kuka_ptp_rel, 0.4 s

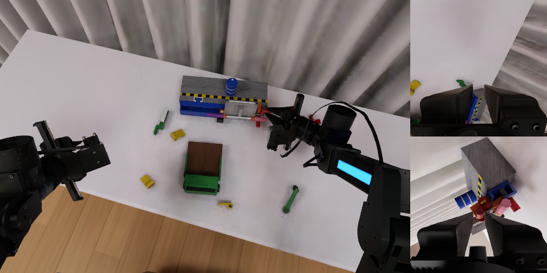R joints 1 138 78 25 -49 -97, 538 -103 91, 52 77 -37, -50 -7 -86, 15. L joints 15 60 33 -17 7 79, 301 317 202, 70 7 -71, 64 37 67, 15. Camera 149 6 763, 38 7 -92, 20 -98 0

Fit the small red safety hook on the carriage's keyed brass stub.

R: PTP_REL {A1 -0.11, A2 -0.07, A3 -1.25, A4 1.09, A5 -0.09, A6 -0.08}
R: GRIP(14.3)
L: GRIP(15.3)
